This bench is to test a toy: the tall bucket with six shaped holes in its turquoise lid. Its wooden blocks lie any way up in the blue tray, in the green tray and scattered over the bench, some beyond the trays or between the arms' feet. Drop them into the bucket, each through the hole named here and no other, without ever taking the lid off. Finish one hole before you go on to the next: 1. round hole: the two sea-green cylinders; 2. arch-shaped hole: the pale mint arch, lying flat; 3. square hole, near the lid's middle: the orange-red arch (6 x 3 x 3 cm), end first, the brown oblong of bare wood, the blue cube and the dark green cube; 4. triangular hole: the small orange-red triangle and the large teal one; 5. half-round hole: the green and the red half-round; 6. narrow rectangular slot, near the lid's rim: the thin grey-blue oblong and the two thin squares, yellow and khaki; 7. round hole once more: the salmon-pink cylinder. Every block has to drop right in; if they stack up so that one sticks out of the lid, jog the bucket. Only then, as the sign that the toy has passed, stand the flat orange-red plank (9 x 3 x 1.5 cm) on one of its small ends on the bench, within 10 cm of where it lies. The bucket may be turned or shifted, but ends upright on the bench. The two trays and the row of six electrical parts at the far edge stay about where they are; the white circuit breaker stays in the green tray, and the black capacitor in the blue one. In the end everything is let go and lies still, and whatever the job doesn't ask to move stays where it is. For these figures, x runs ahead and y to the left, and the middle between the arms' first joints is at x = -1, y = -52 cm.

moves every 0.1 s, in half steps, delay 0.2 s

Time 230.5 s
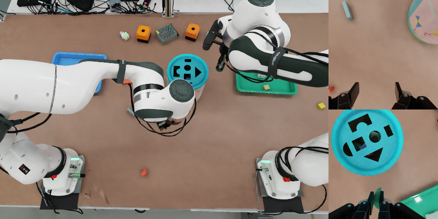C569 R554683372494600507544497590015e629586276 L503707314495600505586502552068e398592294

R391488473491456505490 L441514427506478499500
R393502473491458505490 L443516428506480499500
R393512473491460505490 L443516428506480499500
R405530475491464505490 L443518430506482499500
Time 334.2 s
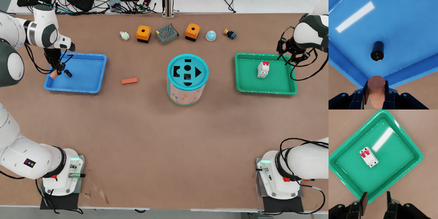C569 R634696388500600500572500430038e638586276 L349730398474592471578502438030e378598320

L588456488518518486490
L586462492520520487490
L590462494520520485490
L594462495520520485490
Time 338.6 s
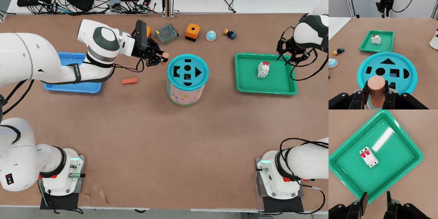C569 R634696388500600500572500430038e638586276 L501681385583555505506501400030e388590295

L595520527504504484490
L591524527504504486490
L583528527504502486490
L573534528504500488490
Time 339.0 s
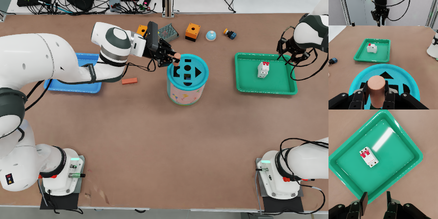C569 R634696388500600500572500430038e638586276 L514682384588548501501499400030e396593298

L558538530505500491490
L547538529505498493490
L534536531505498495490
L528532530505498495490
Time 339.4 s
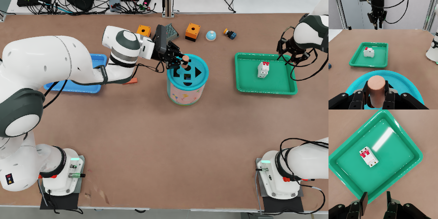C569 R634696388500600500572500430038e638586276 L522686383589545498499499400030e403597301

L522526529505496495490
L518524529505496495490
L514522528505496495490e515518524
L514520528505496495490e513518524
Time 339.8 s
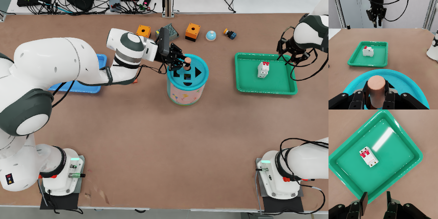C569 R634696388500600500572500430038e638586276 L525689383589545498498499400030e407599302

L512520530505496495490
L510520532505494495490
L512522530505494495490
L512522528505494495490
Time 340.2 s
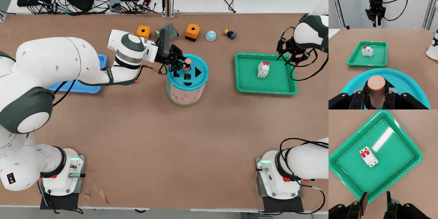C569 R634696388500600500572500430038e638586276 L525691383589545497497499400030e407599303

L513522526505496495490
L513522526505496497490
L512518528505496497490
L512516528505494495490
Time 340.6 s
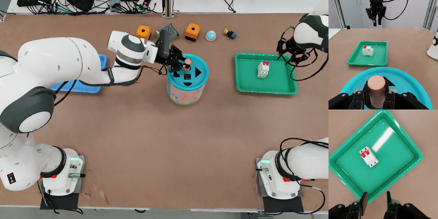C569 R634696388500600500572500430038e638586276 L525692383589545498498499400030e407600304

L512514528505494495490
L512512528505494495490
L510514528505496497490
L510512528505496497490
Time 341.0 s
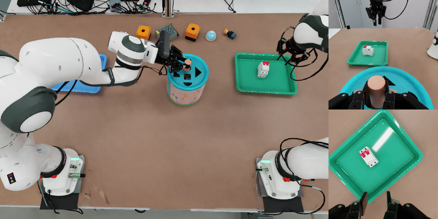C569 R634696388500600500572500430038e638586276 L525693383589545498498500400030e408600304

L509512525503496496490
L508510517
L507506509
L504500503
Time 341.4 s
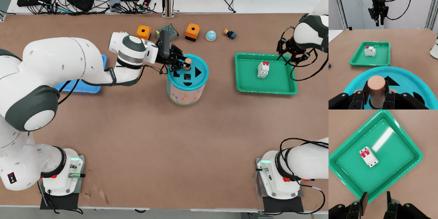C569 R634696388500600500572500430038e638586276 L526694386590543500499501400030e409601305

L500496498
L498494498
L496494497
L496494497
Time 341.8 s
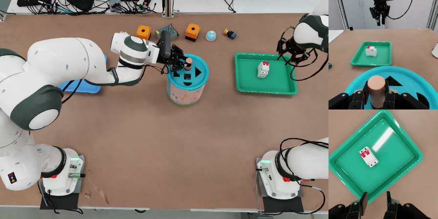C569 R634696388500600500572500430038e638586276 L527695387590543500500501400030e410602306

L496494497
L496494497
L496494497
L496494497
L496494497
L496496497
L496500497
L496502497
L496504497
L496504497
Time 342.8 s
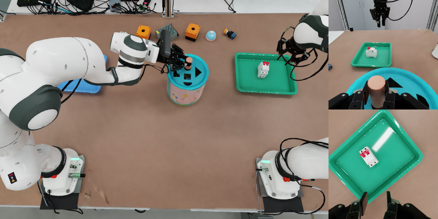C569 R634696388500600500572500430038e638586276 L527694387591542500500502400030e410602306

L497506495
L498506498
L498504498
hold
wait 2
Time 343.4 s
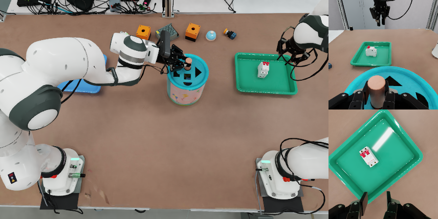C569 R634696388500600500572500430038e638586276 L526695387590543500500501400030e410602306

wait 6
L500502498
L500504498
L500506500
L502508500
L502508500
L502510500
L502512500
L504512501
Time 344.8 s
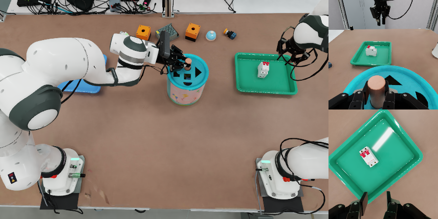C569 R634696388500600500572500430038e638586276 L526695387590543500500501400030e410602306

L504514501
L506514501
L506514501
L506514501
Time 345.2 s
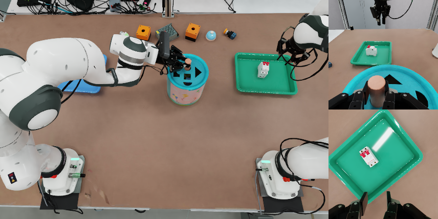C569 R634696388500600500572500430038e638586276 L526696387590543501500501400030e410602306

L506512501
L506512501
L506512503
L506510503
L505506505
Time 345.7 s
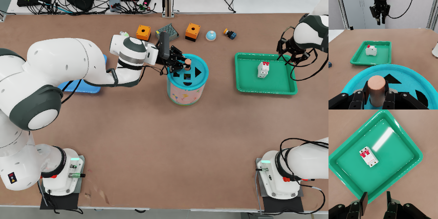C569 R634696388500600500572500430038e638586276 L526697386590543500500501400030e410602306

L505502505
L505498505
L505496507
L503496505
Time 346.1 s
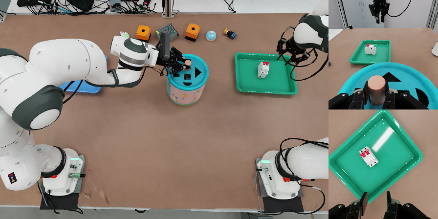C569 R634696388500600500572500430038e638586276 L526698386590543500500501400030e410603307

L501498504
hold
hold
hold
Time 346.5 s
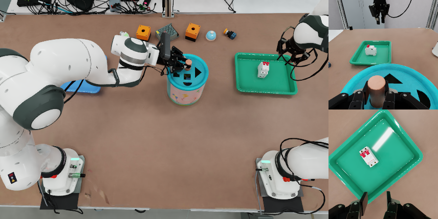C569 R634696388500600500572500430038e638586276 L527698387590543500499501400030e411603307

L498502502
L498504502
L500502500500500500514
L500502500500500500509
L500500498500500500509
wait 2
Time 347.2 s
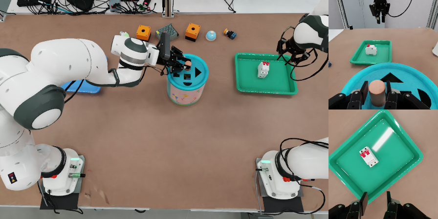C569 R634696388500600500572500430038e638586276 L526698387590543500500501400038e411603307

hold
hold
hold
hold
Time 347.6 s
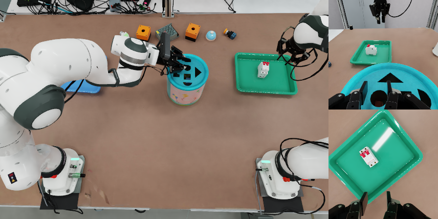C569 R634696388500600500572500430038e638586276 L526698387590543500500501400039e411603307

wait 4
L500490498
L500480498
L500460500
L498442498
L476416497499498504500
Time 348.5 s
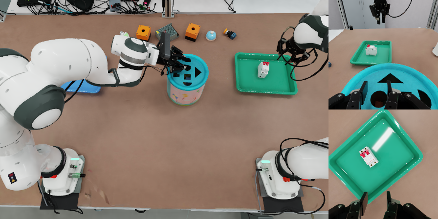C569 R634696388500600500572500430038e638586276 L527698387591543500500502400039e411603307

L452400495499498508500
L422422495498498512500
L396450492498496514500
L383484488498496516500
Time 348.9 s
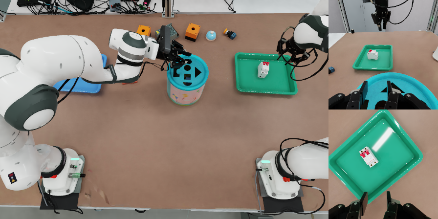C569 R634696388500600500572500430038e638586276 L526687389591542501500503400039e407600305

L379512484498496516522
L381526484498496518522
L385530484498496518520
L387532487500498516507
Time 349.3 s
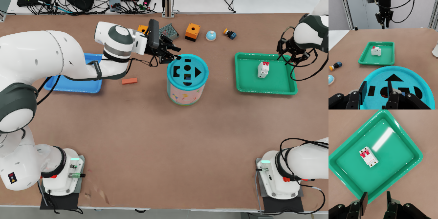C569 R634696388500600500572500430038e638586276 L513684390589546504503503400047e399595302

L389532487500498516500
L391534487500500516500
L391536487502500516500
L393538487502500516500
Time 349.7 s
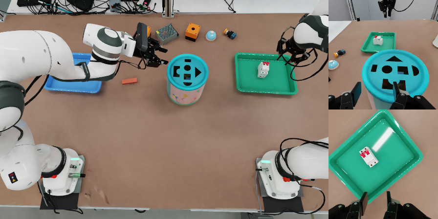C569 R634696388500600500572500430038e638586276 L499690391585552505505502400061e393592300

L395538488502500516500
L397540488502500516500
L397540488500500516500
L399540488500500516500
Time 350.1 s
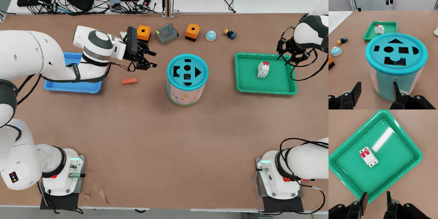C569 R634696388500600500572500430038e638586276 L485697391581558507506502400061e389591300

L399542488500500516500
L401542488500500514500
L403542489500500514500
L403544489500500514500
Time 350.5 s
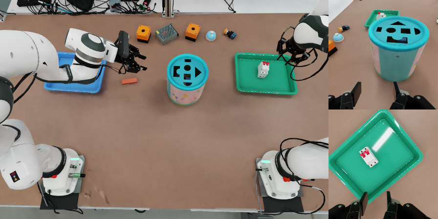C569 R634696388500600500572500430038e638586276 L474704392577563507508502400061e387591300

L403546489500500514500
L405548489500500514500
L407552489498500514500
L408556492498500514500
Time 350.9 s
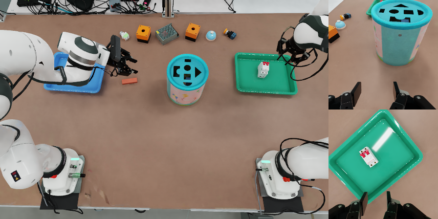C569 R634696388500600500572500430038e638586276 L460713393573568508510501401061e386591302

L410560494498498514500
L412566496496498514500
L416568497496498514500
L430558496496500512500
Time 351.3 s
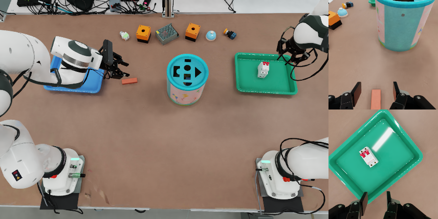C569 R634696388500600500572500430039e638586276 L448720392570571510513501401061e385591303

L440552496497500510500e502510527
L450546495497500506500e501510524
L458538496
L464534495497500504500
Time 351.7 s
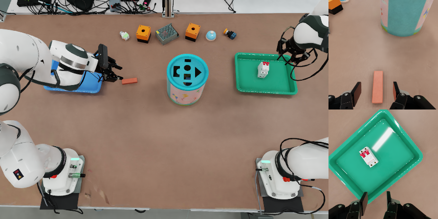C569 R634696388500600500572500430039e638586276 L439728393566575510515501401061e387592306

L475528495
L483524494
L487520494500500500500
L488520496
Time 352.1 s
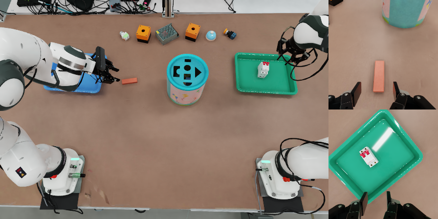C569 R634696388500600500572500430039e638586276 L433734393564576510515500401061e387594309

L488520496
L490522497500500500500
L492518497
L494512497
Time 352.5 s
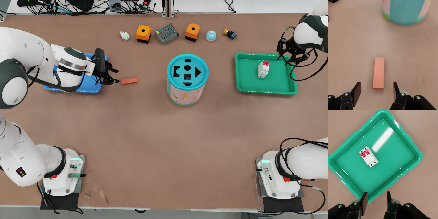C569 R634696388500600500572500430039e638586276 L431737393564576510516500401061e388595311

L496506499
hold
hold
hold
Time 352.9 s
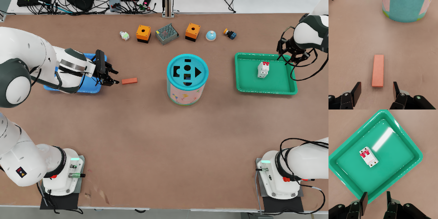C569 R634696388500600500572500430039e638586276 L431738392563577510516500401061e389596312

hold
hold
hold
hold
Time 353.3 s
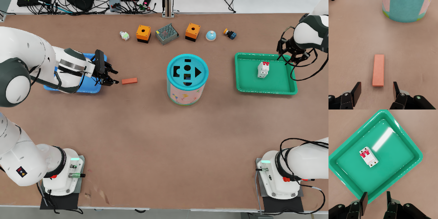C569 R634696388500600500572500430039e638586276 L430738393564576510516500401061e389596312

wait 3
L506508501500498498500
L514516504501498496500
L520528505501498490500
L523538507502498488500
L521542509501498490500
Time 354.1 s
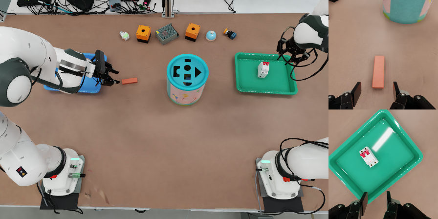C569 R634696388500600500572500430039e638586276 L432739393565575511517500401061e390596313

L519544509499498492500
L517540508
L515534508500502498500
L511528506
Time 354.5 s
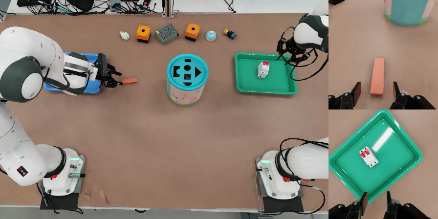C569 R634696388500600500572500430039e638586276 L435744393570571512518499402061e393600318

L509524505
L508518503
L506514503
L504510501
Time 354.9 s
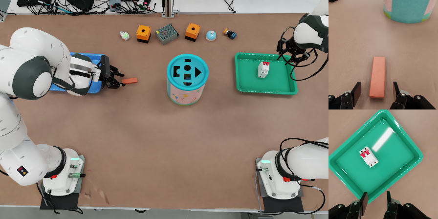C569 R634696388500600500572500430039e638586276 L438749394570570512517500401061e397603321

L502508500
L500506500
hold
hold
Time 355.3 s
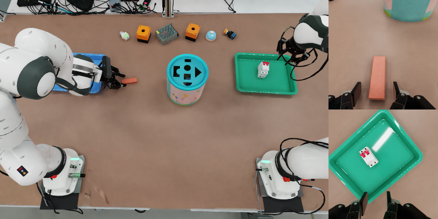C569 R634696388500600500572500430039e638586276 L438751394570570512517500401061e398605322

hold
L500500498500500500460
L500498498500502500460
L500498498500502500460
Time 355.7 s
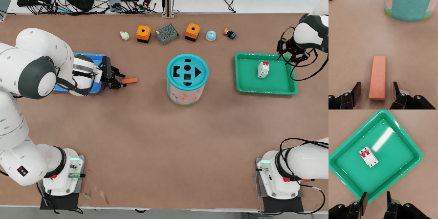C569 R634696388500600500572500430039e638586276 L438751395570570512517500401060e398605322

L500498498500500500460
L498500498500500500473
L498500498500500500473
L498500498500500500473
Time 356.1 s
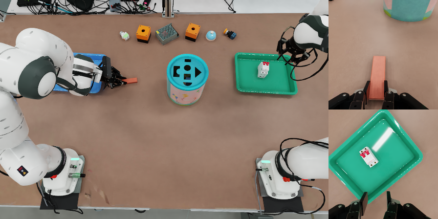C569 R634696388500600500572500430039e638586276 L439751395570570512517500401028e398605322

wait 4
L500494498
L500490498
L500478498
L500468498
L500452498
L498438498
L497426494
L491420491
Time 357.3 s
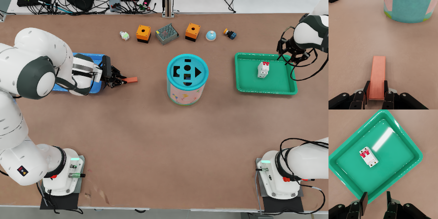C569 R634696388500600500572500430039e638586276 L439749395571570512517501401028e397604322

L492434487
L492454485
L492472483495500503490
L492486483493500505490
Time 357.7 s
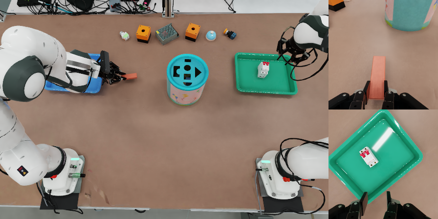C569 R634696388500600500572500430039e638586276 L439741397571569513516502401028e394600318

L492490485493500505490
L491488489495500505490
L495486491
L499486492
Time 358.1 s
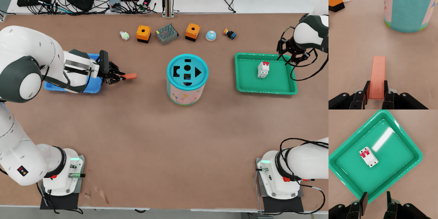C569 R634696388500600500572500430039e638586276 L439740395571569512516500401028e392599317

L501490492
L501496496
hold
L498504502
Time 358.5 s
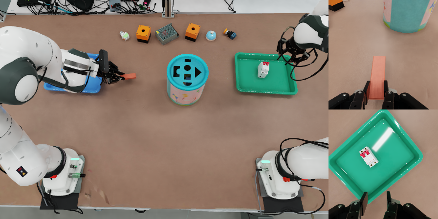C569 R634696388500600500572500430039e638586276 L439738394570570511516500401028e392598315

L499504504
L500504502
L500504502
L500504502
L500504502
L500504502
L500504502
L502498502495498507490
L504492503490498513490
L507482505484496526490
L515470508479494534490
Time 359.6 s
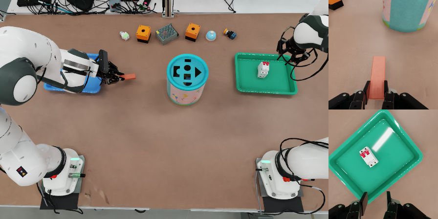C569 R634696388500600500572500430039e638586276 L438739394569572510516498401028e391597314

L519462511478490539490
L519460511478488541490
L515464508480488542490
L511472508480488542490
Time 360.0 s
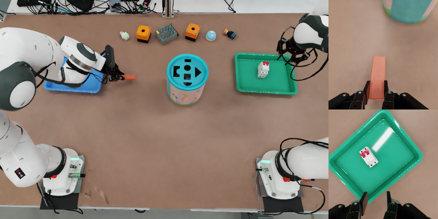C569 R634696388500600500572500430039e638586276 L438737394553585502519490402028e393596311

L509476507480488544490
L511480506478488543490
L511482506478488545490
L511488510477490547490
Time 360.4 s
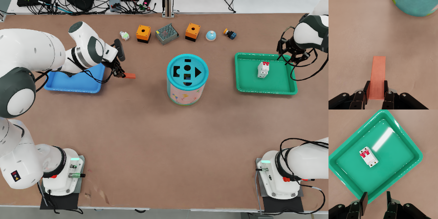C569 R634696388500600500572500430039e638586276 L440732394531595494528485405028e395595308

L510496514479490552490
L512500516479490554490
L514506518481490554490
L515508520483492554490e593574543
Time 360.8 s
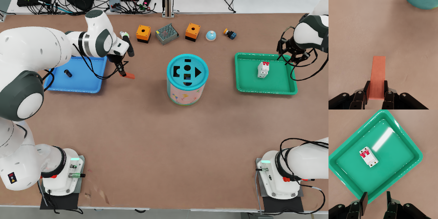C569 R634696388500600500572500430039e638586276 L441727393509598484537482409028e400598307

L515514522485492552490e591582545
L515518520487494551490
L516524516488494547490
L512528514488494545490
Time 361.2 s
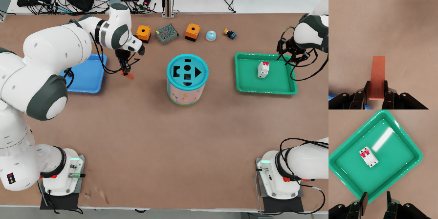C569 R634696388500600500572500430039e638586276 L442726393485596476546485412028e411605311

L511528512488494541490
L509528511489494539490
L507528509489496535490
L505526509489496533490
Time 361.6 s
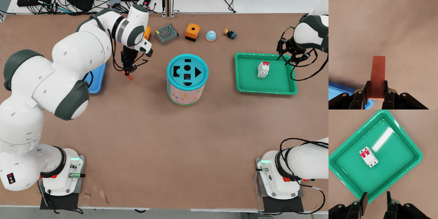C569 R634696388500600500572500430039e638586276 L443728394466589471552492415028e420616315

L505526509490496531490
L505526507490496529490
L505526507491496525490
L505526505491498523490
